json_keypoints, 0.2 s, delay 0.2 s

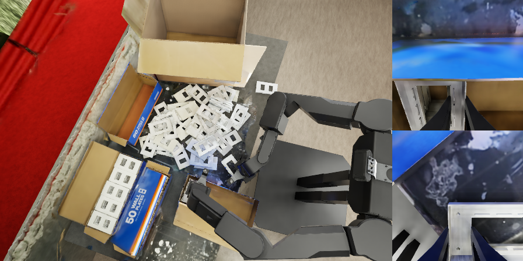R 380 54 22, 12 15 -98, 76 -66 -1, 24. L 557 188 58, 0 2 -100, -99 12 0, 15. Camera 554 203 1263, 7 -25 -97, -97 -25 -1
{"right": {"points": [364.7, 35.5, 139.3, 363.2, 68.2, 21.8, 396.1, 39.7, 21.5]}, "left": {"points": [557.0, 186.1, 178.4, 539.3, 190.1, 58.5, 574.3, 185.9, 58.3]}}

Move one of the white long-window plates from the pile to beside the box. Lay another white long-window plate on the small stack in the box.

{"right": {"points": [367.3, 41.3, 130.7, 371.3, 71.0, 13.4, 395.7, 49.7, 13.3]}, "left": {"points": [557.0, 179.0, 176.0, 547.6, 180.5, 55.9, 567.4, 178.0, 56.0]}}
